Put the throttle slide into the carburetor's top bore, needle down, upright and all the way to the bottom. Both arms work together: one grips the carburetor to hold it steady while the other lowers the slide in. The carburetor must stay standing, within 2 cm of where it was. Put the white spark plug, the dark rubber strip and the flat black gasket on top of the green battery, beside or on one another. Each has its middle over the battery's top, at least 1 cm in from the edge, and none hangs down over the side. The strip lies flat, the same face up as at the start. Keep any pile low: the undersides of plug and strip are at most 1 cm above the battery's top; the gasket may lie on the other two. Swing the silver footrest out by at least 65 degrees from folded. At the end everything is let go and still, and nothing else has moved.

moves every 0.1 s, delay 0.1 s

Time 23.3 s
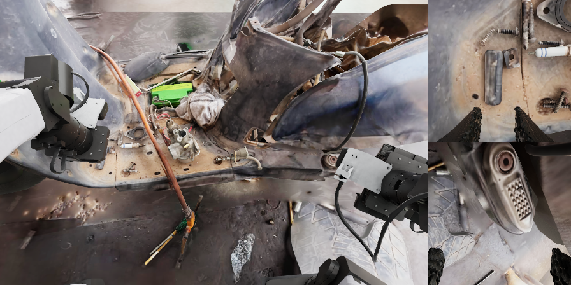C560 R587616300520583552538444574080 L441625313498597523600503495028

R511501505501498495500 L500502496
R507499504501499496500 L501502498
R506500503
R505501502
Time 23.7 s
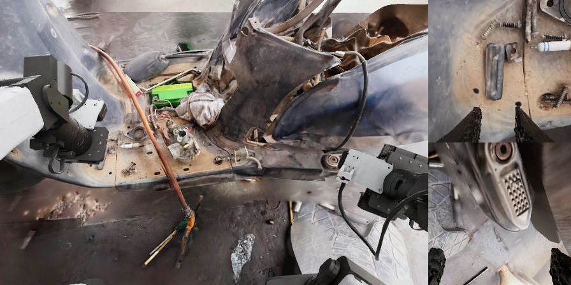C560 R589617301523582553535443574079 L441626312498598521600503496028

R504501502
R503501501
R502501500
hold
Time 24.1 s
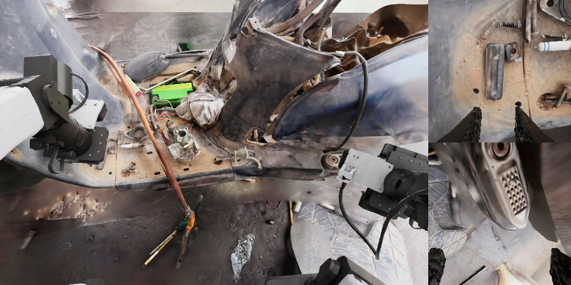C560 R590617301524581553534442574079 L441626312498598521600503496028

hold
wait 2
R506501509504499498500 L497504506502500502500
R512501517507498496500 L494507512504499504500
R515511523507497496500 L495517512503499504500
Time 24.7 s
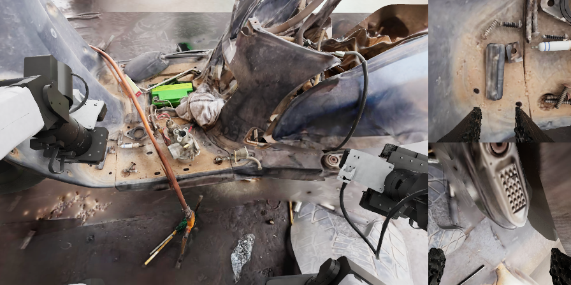C560 R591617302525580554533441573079 L440626312497598521600504496029

R516519526507497497500 L496525510502499504500
R512523524506497499500 L498527506501499503500
R509520522506498499500 L499522507501500503500
R505511523507497499500 L500516507
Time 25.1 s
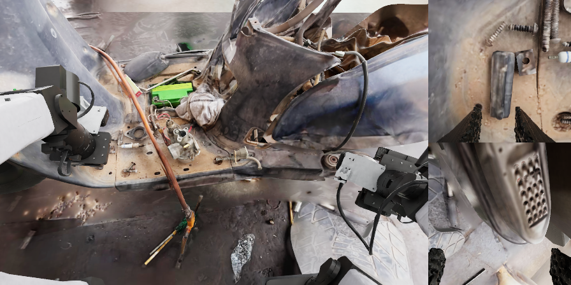C560 R595628306525581552533442574079 L439633313494598519600506497029

R501507524506497499500 L501513506502501501500
R496507518505497500500 L502510503
R492513510502497503500 L502506502
R493507506502499503500 L502504501
